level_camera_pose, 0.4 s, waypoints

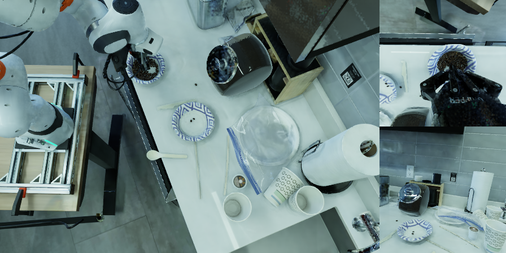R -179 1025 565, -1 100 0, -37 0 93, 6. Camera 1071, 0 95 30, 100 0 0
R455756391499600500463500593006

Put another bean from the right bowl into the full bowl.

R456757392499600500463499593000
